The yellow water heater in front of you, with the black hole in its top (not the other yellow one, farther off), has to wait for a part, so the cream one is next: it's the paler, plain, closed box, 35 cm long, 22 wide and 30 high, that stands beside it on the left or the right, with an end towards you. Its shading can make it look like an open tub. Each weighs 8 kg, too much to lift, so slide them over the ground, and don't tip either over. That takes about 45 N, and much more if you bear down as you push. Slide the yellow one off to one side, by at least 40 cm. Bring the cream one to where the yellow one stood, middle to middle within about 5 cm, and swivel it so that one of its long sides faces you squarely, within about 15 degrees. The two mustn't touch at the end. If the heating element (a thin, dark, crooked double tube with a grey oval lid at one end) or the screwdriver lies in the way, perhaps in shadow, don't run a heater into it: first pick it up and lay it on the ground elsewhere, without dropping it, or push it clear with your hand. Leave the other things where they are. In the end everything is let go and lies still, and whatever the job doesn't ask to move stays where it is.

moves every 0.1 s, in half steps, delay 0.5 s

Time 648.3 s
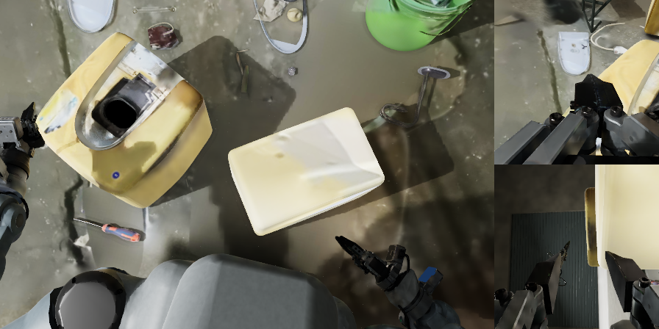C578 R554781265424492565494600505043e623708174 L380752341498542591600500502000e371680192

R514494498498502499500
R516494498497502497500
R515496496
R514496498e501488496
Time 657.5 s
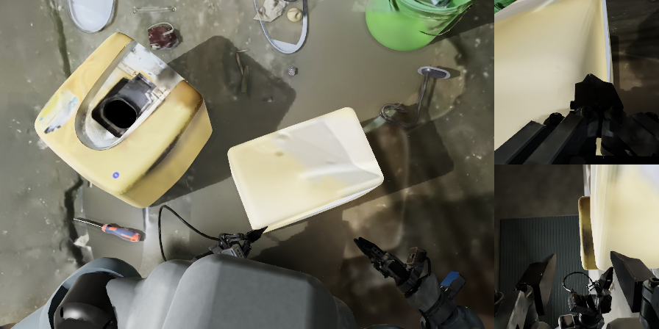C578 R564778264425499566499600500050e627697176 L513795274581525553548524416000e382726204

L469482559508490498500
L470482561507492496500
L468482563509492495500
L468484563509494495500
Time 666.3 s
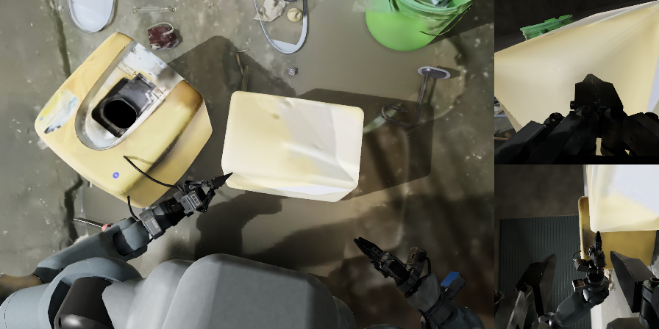C578 R564778264425499566499600500050e627697176 L492792307584503555552525418000e377728225

L497504505
L497502505
L497502505
L497500505
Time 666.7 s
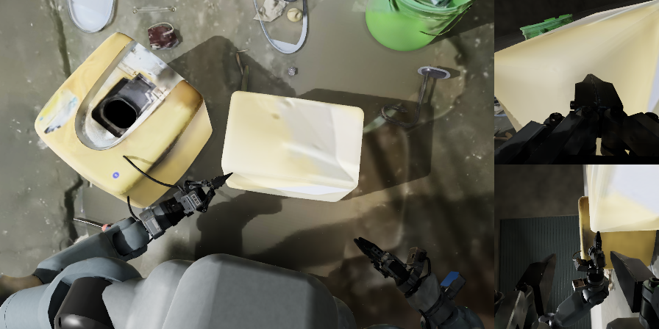C578 R564778264425499566499600500050e627697176 L492792307584503554552525418000e377728225

L497500505
L497502505
L497502505
L497500505
L497500505
L497500505
L497500505
L497500505
L497500505
L488482474500500500514
L482462443499500498507
L479452440499502498513
L476448459499502498508
L470442475499502498517
L471444473499502498512
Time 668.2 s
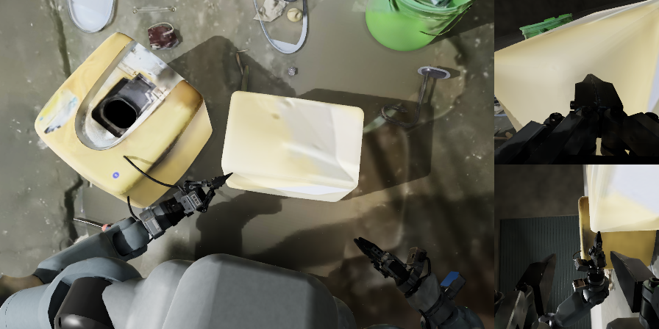C578 R564778264425499566499600500050e627697176 L491792307583504555552526419001e376727224

L484466482500502500508
L499488488
L503496495
L503498495
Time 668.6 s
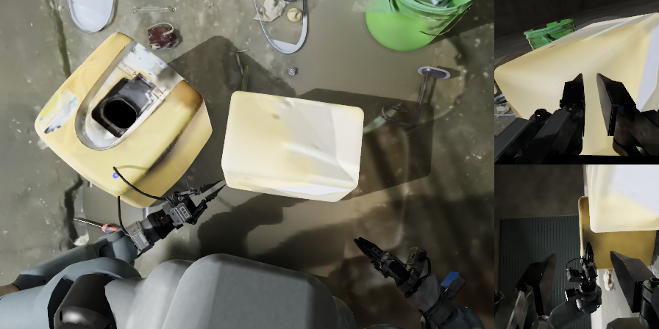C578 R564778264425499566499600500050e627697176 L485783299583504555553526419015e370717222

L503498495
L503498495
L501498498
hold
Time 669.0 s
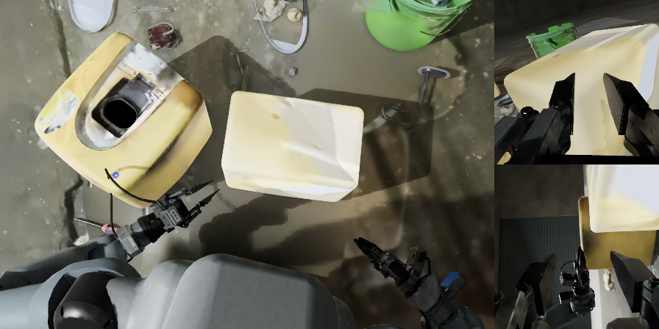C578 R564778264425499566499600500050e627697176 L482778297583504555553525419025e366709224

hold
hold
hold
hold
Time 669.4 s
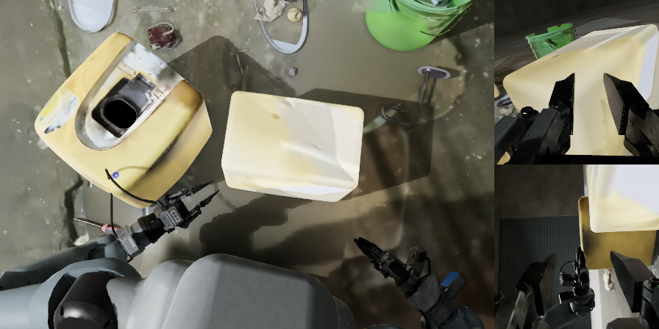C578 R564778264425499566499600500050e627697176 L482778297583504555552526419025e366709224

hold
hold
hold
hold
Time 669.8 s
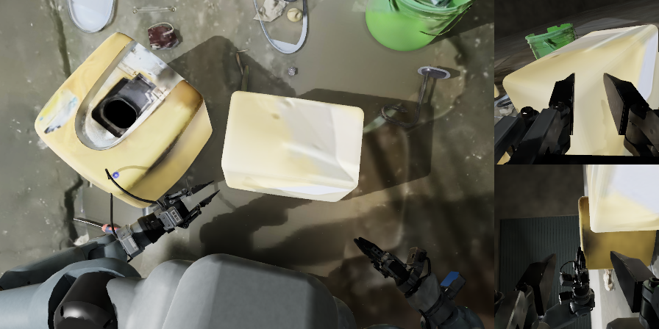C578 R564778264425499566499600500050e627697176 L482778297584504555552526419025e366709224

hold
hold
hold
hold
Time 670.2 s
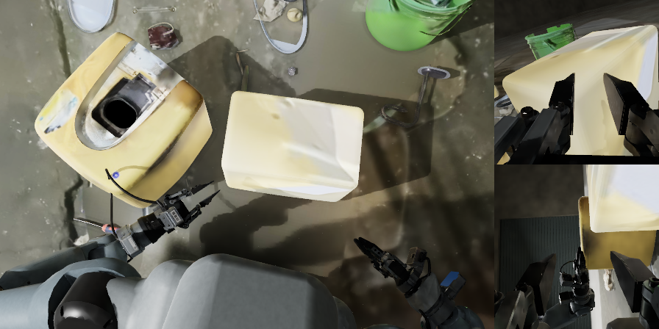C578 R564778264425499566499600500050e627697176 L482778296584504555552526419025e366709224

done
